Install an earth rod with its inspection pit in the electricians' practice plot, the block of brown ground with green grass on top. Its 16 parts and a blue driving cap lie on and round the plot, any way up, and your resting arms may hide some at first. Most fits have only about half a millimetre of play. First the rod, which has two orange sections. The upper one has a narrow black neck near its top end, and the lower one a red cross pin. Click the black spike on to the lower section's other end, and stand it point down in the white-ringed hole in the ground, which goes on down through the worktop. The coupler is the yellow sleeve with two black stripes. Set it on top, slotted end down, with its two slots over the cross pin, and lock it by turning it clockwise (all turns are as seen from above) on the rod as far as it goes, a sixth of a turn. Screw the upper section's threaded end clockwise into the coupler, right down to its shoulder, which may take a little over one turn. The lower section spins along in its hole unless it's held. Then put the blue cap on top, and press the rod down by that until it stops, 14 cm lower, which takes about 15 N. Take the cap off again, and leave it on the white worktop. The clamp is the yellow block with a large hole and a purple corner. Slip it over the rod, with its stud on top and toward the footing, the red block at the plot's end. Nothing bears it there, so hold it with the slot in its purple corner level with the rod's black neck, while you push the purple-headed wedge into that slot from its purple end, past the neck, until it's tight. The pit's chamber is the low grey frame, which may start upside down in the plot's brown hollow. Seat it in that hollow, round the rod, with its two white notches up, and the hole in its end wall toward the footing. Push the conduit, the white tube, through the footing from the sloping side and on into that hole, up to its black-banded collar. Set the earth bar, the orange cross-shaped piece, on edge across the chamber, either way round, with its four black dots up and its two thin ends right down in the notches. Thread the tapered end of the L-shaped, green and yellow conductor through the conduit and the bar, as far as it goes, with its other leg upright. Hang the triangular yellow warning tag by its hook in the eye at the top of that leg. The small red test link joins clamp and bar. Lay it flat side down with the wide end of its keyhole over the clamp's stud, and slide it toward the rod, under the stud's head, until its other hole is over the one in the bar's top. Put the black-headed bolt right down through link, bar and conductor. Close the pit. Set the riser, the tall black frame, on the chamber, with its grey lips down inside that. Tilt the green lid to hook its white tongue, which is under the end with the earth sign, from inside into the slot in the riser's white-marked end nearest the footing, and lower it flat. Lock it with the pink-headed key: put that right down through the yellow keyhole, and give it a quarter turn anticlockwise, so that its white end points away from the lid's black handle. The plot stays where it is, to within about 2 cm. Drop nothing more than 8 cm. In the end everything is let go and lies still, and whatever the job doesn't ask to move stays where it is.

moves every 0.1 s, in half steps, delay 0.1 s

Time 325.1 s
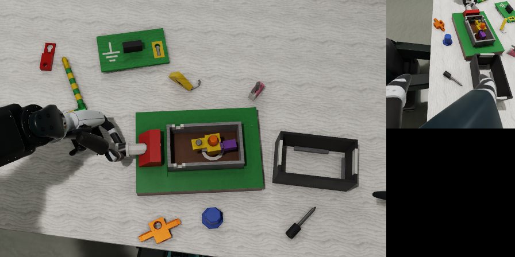C570 R565694286429568518515490598090e620641204 L463738324570555454492569572025e408649288

L518496502
L516498500
L514498500
L514498498e519492506
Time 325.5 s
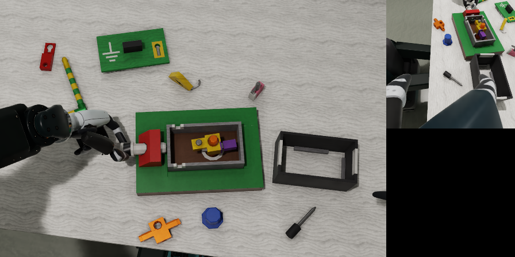C570 R565694286429568518515490598090e620641204 L466738324570555454493569572025e409650288

L514498498e519490506
L514498500
L518498500
L516498500
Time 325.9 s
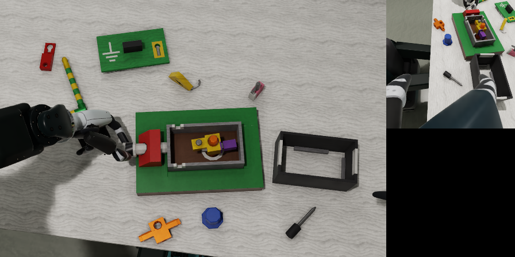C570 R565694286429568518515490598090e620641204 L467738324570555454493569572025e411649289

L512498500
L510498499
L510498499
L510498499
L510498499
L510498499
L510498499
L504500499500500500532
L498502500500500500532
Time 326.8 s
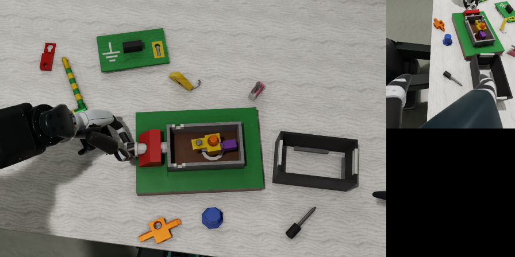C570 R565694286429568518515490598090e620641204 L467738324570555454493569572026e412649289

L498502500500500500522
L496502501500500502507
hold
L496500501
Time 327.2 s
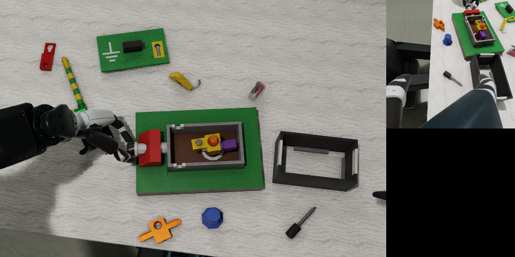C570 R565694286429568518515490598091e620641204 L468738324570555454493569572045e412649289

L496502501
L496502499
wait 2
R488500500505490491460 L483490508
R476500499510480483460 L470480518
R469500498511472478481 L462464517
R466500499511468476500 L456452516504500499500
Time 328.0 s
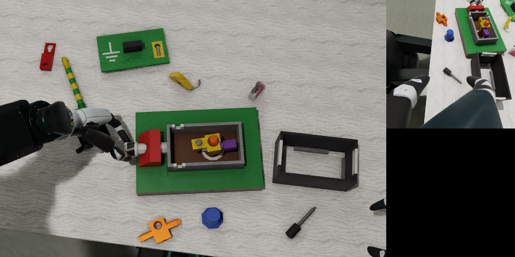C570 R563695286433573516507485599053e620641206 L465736325569555453493570571046e411647288

R467500498509472479500 L459440497509502495500
R469500498508476481500 L461434481511504494500
R471500498506478483500 L466438470509504495500
R474502500506478485500 L468436472511502494500
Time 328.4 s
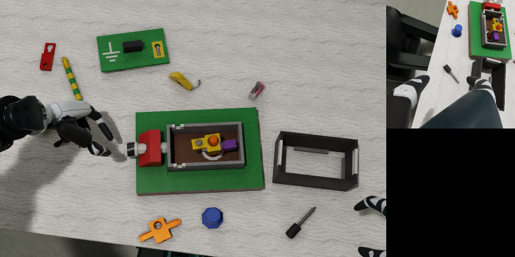C570 R558696285442581510489479597053e618638210 L458726324570555455496566575046e403641282

R473502498506478485500 L465436468513502492500
R475504497506480483500 L461436465513500492500e429474435
R481502496503486490500 L473458477509500495500e449488454
R482502498505486489500 L475460477511498492500
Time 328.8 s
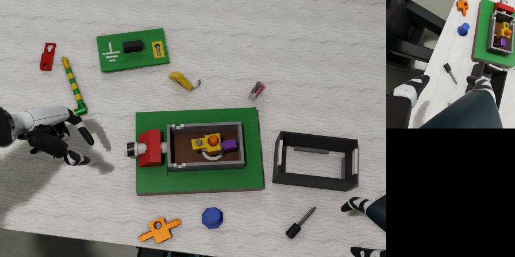C570 R554696285449586507474477594053e617636215 L451716318571556458499561579046e392634273

R482504498506482485500 L469454468513498490500
R475502497506478485500 L460444459515498488500
R484500498505486489500 L471460478511498492500
R484502498505486489500 L470464474513494490500
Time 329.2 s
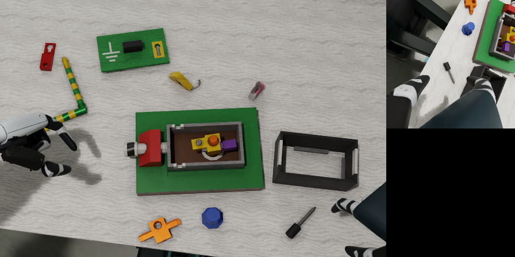C570 R551697285456590506463476590053e615634218 L446708312575555463501555584046e382632261

R482506498506482487500 L463460463517492488500
R475506497506478485500e491496525 L453454454518492483500
R481504496503486490500 L468470472511494488500
R481508494505484489500 L468476470512490486500
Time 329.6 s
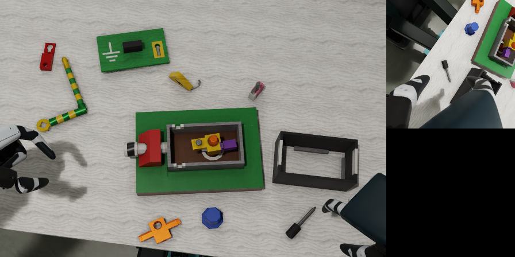C570 R548697285463593507452474584053e614633221 L439701306580552471501546589046e372634247

R481512494508478483500 L460476457516486482500
R479508497506480485500 L462480461512486482500
R473510496506478485500 L479492479505492489500
R471510496509472481500 L495496495
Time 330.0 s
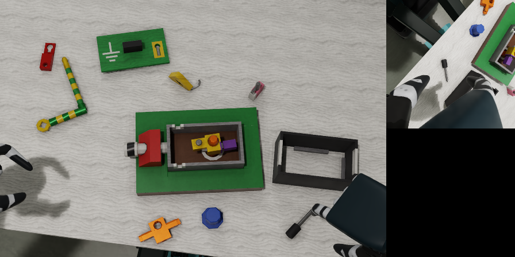C570 R545699284471595508440476576053e612631225 L432698300587546482498540592046e365639234

R465510495511468478500
R465512495513468478500
R463512495513468478500
R463512495513468480500
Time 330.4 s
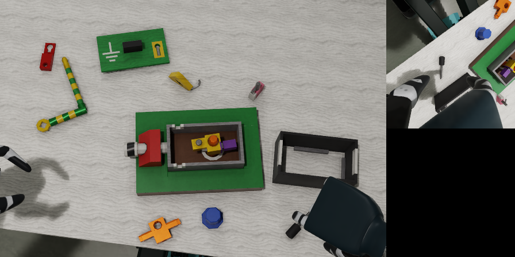C570 R540701283483598512423479560053e608629232 L432697300587545482498540592046e364639233

R463512497513468480500
R463514495513468480500
R463516497516468482500e475502542
R463516495516468482500e475506542
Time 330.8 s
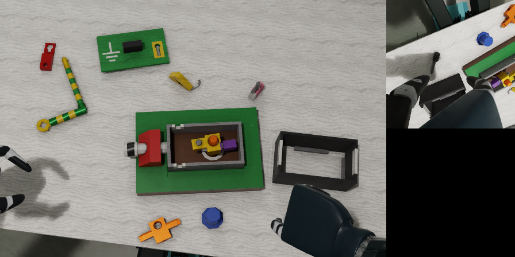C570 R534703283493598521410485540053e603627239 L432697300587545482499539592046e364639233

R463520493514468484500
R462524491514468484500
R463524493514468486500
R460524491514468486500
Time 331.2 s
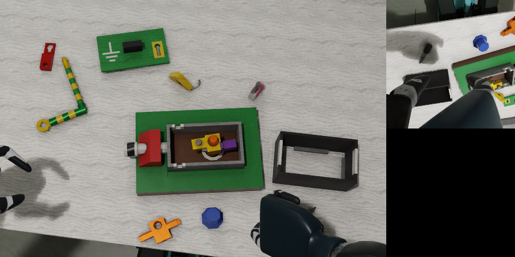C570 R528706283498595532402491518053e598628246 L432697300587545482499539592046e364639233

R459524493517468488500
R457526492518468487500e472528548
R454530490517468490500e474540550
R452534486515468492500
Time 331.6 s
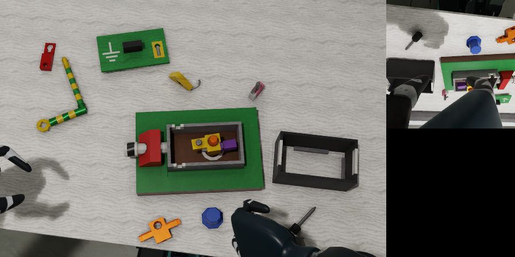C570 R521709283498589546400500495053e592630253 L432697300587545482499539592046e364639233

R452540486515468494500
R446540489518468498500
R442546488520470499500e473582556
R439550484520472501500e475598556
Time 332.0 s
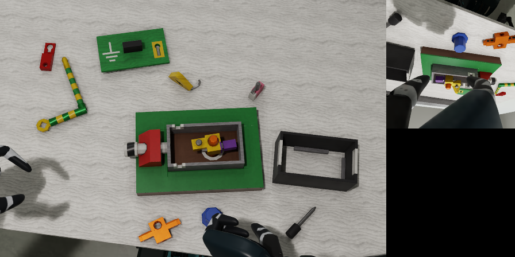C570 R512714283489580560404506474053e587638262 L432697300587545482499539592046e364639233

R435558479517476506500
R435564479515478508500
R451552480507484507500e478594529
R453554484507490507500e481604523
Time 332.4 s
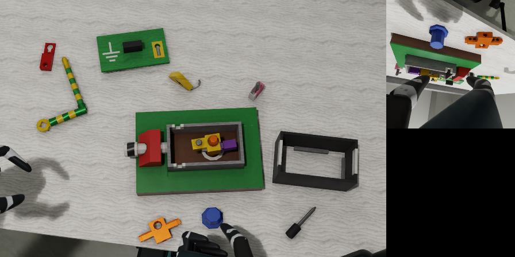C570 R500722282475568569409508459053e582655271 L432697300587545482499539592046e364639233

R447552493516492512500
R446558487512492511500
R449560483509494509500
R458554488511498509500
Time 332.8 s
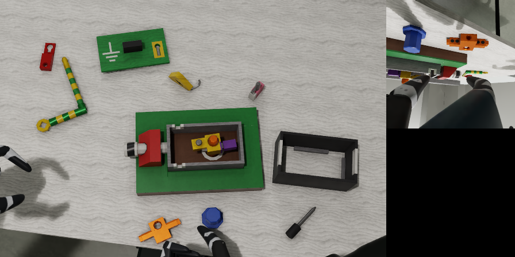C570 R491728282467556575411507456053e577673274 L432697300587545482499539592046e364639233

R464550489507500507500
R470544488504500503500
R481536494
R488532498e497538492
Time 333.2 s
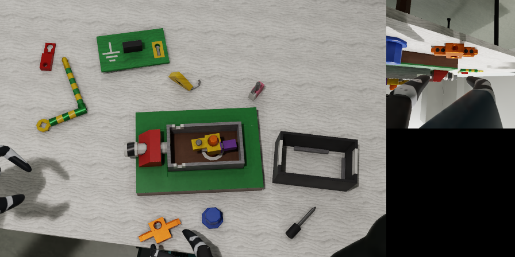C570 R485735282464550579410506456053e572686274 L432697300587545482499539592046e364639233

R494524501e503528492
R494522499
R494520501
R494518501
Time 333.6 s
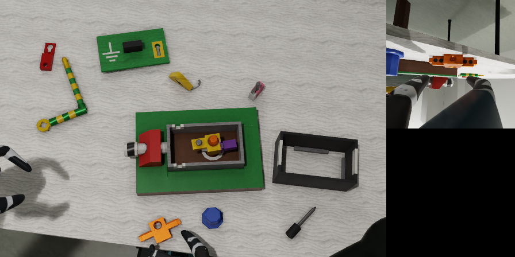C570 R484740282465550579410506457053e572690273 L432697300587545482499539592046e364639233

R494518501
R494512499
R496508499
R496504497
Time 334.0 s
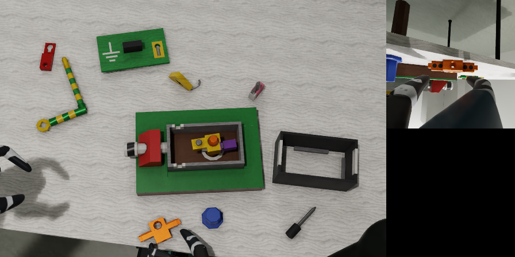C570 R484742283465550580410507457053e572692273 L432697300587545482499539592046e364639233

R496502499
R496502497
R496502497
hold
hold
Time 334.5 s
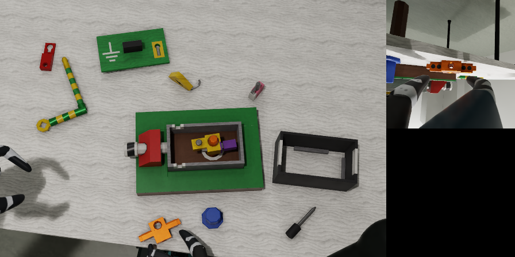C570 R483742283465550579410506456053e572692273 L432697300587545482499539592046e364639233

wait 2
R499506504498498502500
R497514508
R501512510
R501512508
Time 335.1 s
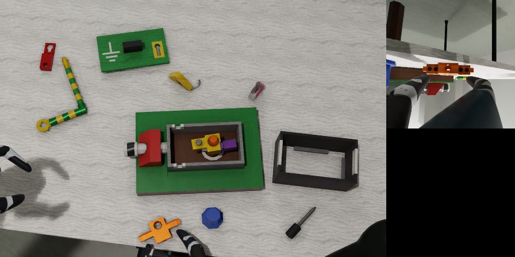C570 R482744283463550578411505455053e572693273 L432697300587545482499539592046e364639233

R499512506
R499514508e505518491
R497512506e505520491
R501514504
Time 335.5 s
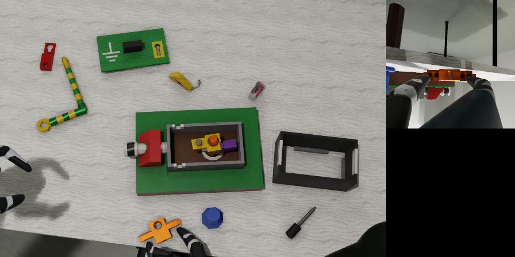C570 R482746284463550578411505455053e572695272 L432697300587545482499539592046e364639233

R503518504
R502514502
R502506502
hold
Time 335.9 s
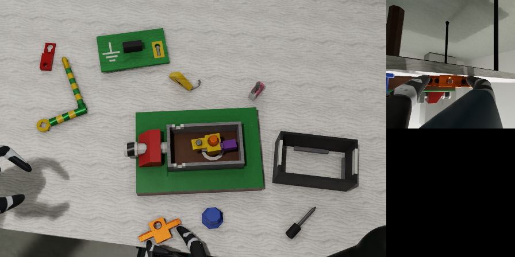C570 R482748285464550579411505455053e572697271 L432697300587545482499539592046e364639233

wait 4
R500504500
R500506500
R500506500
hold
hold
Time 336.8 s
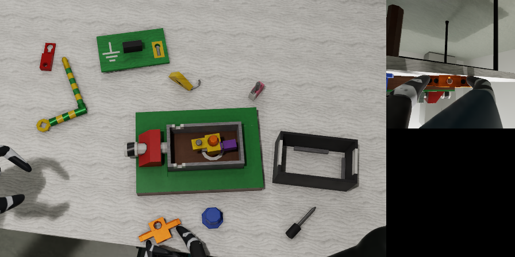C570 R482748285463550579411505455053e572697271 L433697300587545482499539592046e364639233

hold
R500504502500500500460
R500504500500500500460
R502502500500502500477
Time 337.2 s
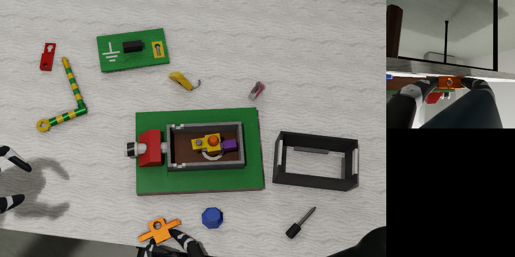C570 R482748285463549579411505455029e572698271 L433697300587545482499539592046e364639233

R502502500500502500477
R502502498500500500477
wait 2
R500484500
R500466500
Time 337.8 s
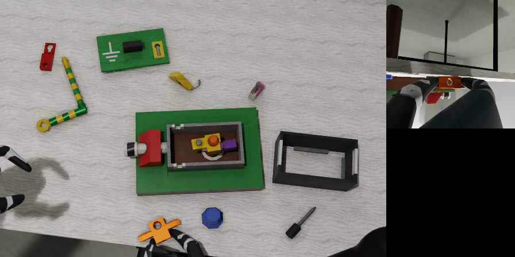C570 R482748285463549579411504455029e572697271 L433697300587545482499539592046e364639233

R500452498496498499490
R495442495496498501490
R495434495490498501490
R496436488480498499490
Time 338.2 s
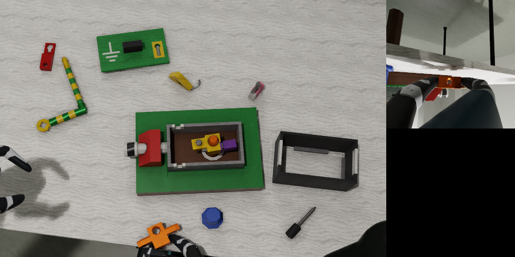C570 R482744282464557574411502454029e572692273 L433697300587545482499539592046e364639233

R497434492475500495490
R494430497475500493490
R493430505477504493490
R492432513479508491490e486418514
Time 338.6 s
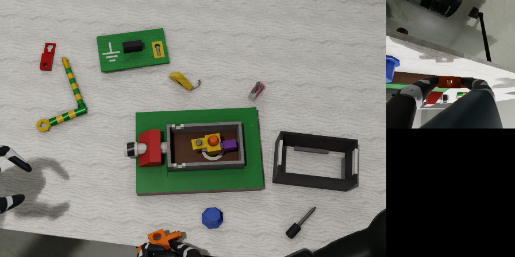C570 R482736278470575559409497458029e571680276 L433697300587545482499539592046e364639233

R492436517481512491490
R491442519481516492490
R494450527483520494490
R494454529483522494490
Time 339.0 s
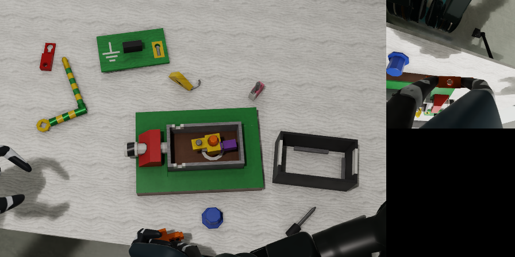C570 R483728278481588544405496468029e568667278 L433697300587545482499539592046e364639233

R494460531483526496490
R494464531485528496490
R494468531484528498490
R492468533484530500490
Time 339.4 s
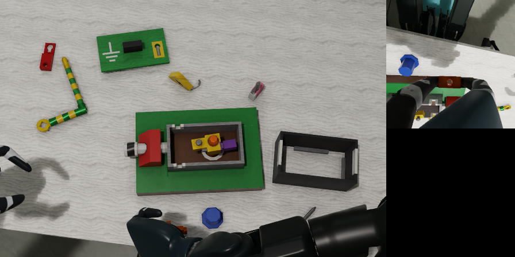C570 R483724281493595531401497487029e565661279 L433697300587545482499539592046e364639233

R495472535486532502490
R496474533486532504490
R496478531484530504490
R497478535485532506490
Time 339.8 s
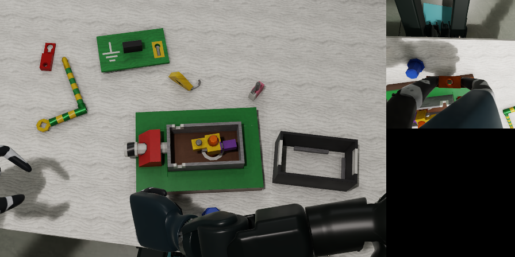C570 R483721286499598518400497509029e564659279 L433697300587545482499539592046e364639233

R497480535485534506490e500512502
R498482533485534506490e500516502
R498486531483534508490
R500490530483532508490
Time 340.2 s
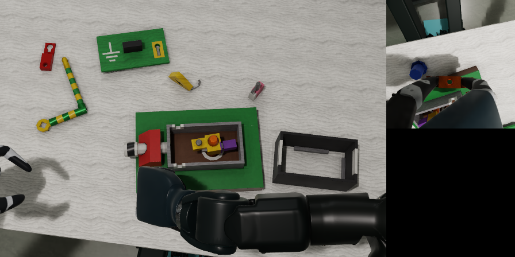C570 R483718292499600506405497531029e564660279 L433697300587545482499539592046e364639233

R501488534485534508490
R501488536485534508490
R501490534485534510490
R501490534485534510490
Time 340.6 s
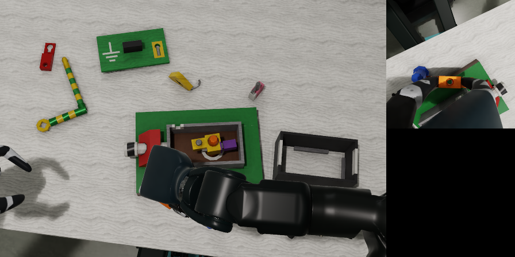C570 R483717298494600494415497552029e564662279 L432697300587545482499539592047e364639233

R503492534483534510490
R503492536485534510490e500526500
R503492538485534510490e500528500
R501496534483534512490
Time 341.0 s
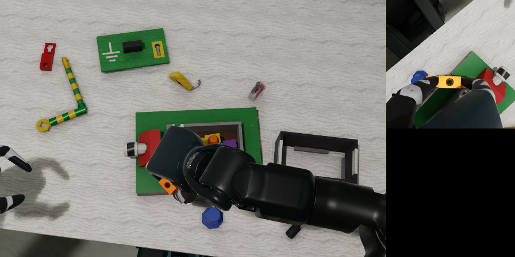C570 R484716304485598486429500571029e564666279 L432697300587545482499539592047e364639233

R503498536485534512490
R503496538485534512490
R503496540486534514490
R504494544490538513490
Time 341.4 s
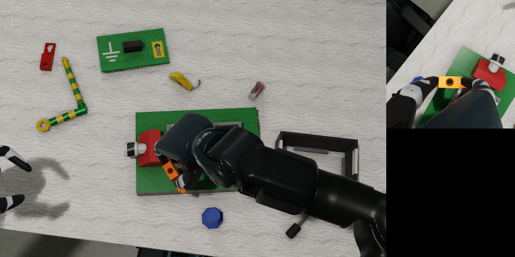C570 R484717310473593476447506584029e563667279 L432697300587545482499539592047e364639233

R514484557499540506490e477374493
R518460576506536503490
R504462572504532512490
R504488558497532510490
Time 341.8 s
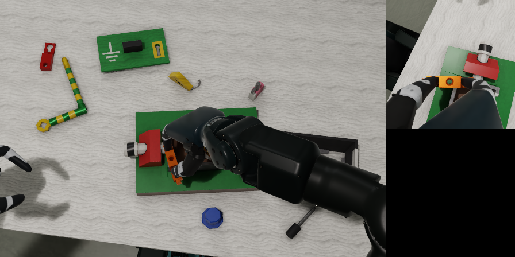C570 R485718319460589477469511594029e560653279 L432697300587545482499539592047e364639233

R506506548495530509490e480490503
R501506540499522506490
R494498529503512506490
R492502515503506504490
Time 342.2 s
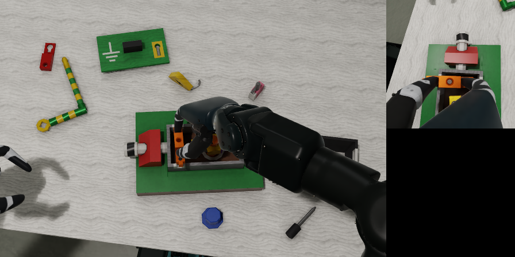C570 R488721327452586481486514598029e558653279 L432697300587545482499539592047e364639233

R495508509e482486500
R497512506e480482501
R495504507
R487494510506498503490
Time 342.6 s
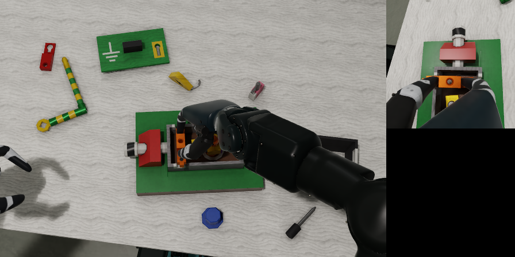C570 R489725328451585481489516598029e556653280 L432697300587545482499539592047e364639233

R489498508
R493504507e480484499
R495502505e476476499
R495492505
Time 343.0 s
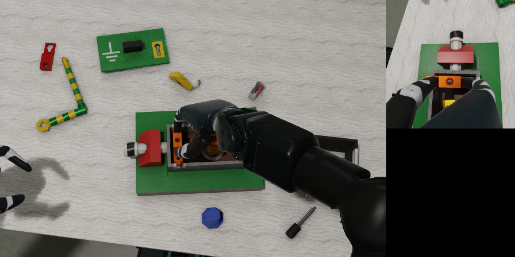C570 R488728328450584481489515598029e554652280 L432697300587545482499539592047e364639233

R487478508506498501490
R489480508
R491486505
R493486505
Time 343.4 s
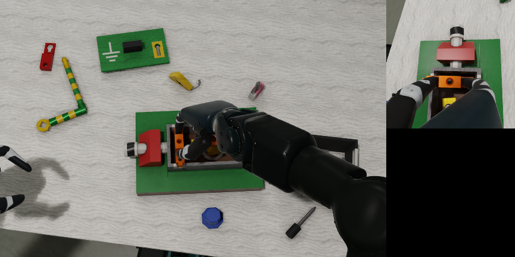C570 R488727328451585482489514598029e552651280 L432697300587545482499539592047e364639233

R495490505
R496492503
hold
hold
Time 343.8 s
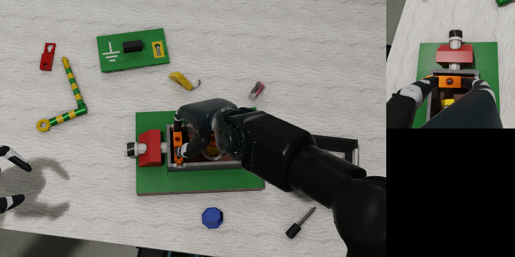C570 R488726329451585483488513598029e552650280 L432697300587545482499539592047e364639233

hold
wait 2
R502502502498502498490
R504506503497502496490
R504510503
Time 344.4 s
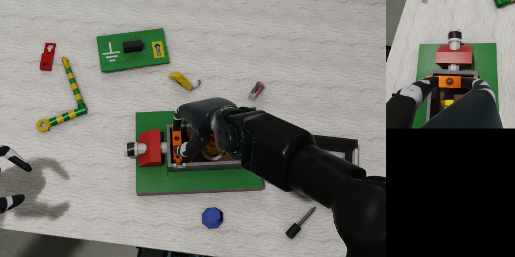C570 R487726329450585483489513599029e552650280 L432697300587545482499539592047e364639233

R502514498e476488499
R501516496e474484500
R498510500
R498506502
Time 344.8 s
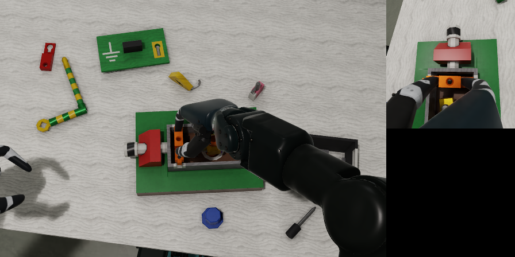C570 R488728329451585483490514598029e549648280 L432697300587545482499539592047e364639233

R503502508
R503502508e484492498
R501504504e478490499
R498504500508500497490
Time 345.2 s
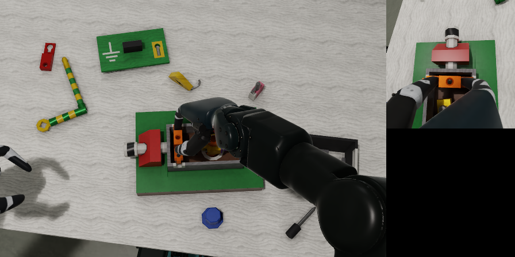C570 R488728330450585482490515598029e547648280 L432697300587545482499539592047e364639233

R496502501514500498490
R500504498516500500490
R499504496516500502490
R497506492514498502490
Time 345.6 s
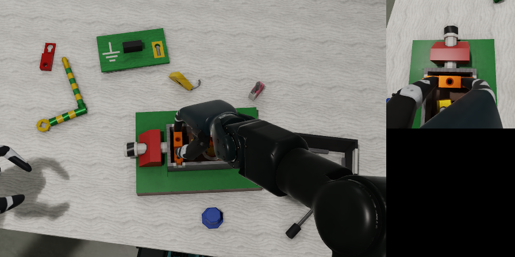C570 R488729330451587490491506599029e546646279 L432697300587545482499539592047e364639233

R495506491512498500490e486488498
R501506494506500499490e483488496
R506506497
R508504499
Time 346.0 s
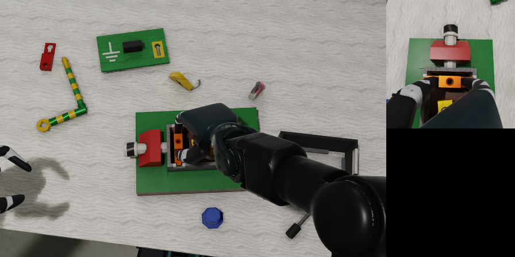C570 R488730329450587496491499600029e546645279 L432697300587545482499539592047e364639233

R502508498
R496512497
R497512496
R499512494
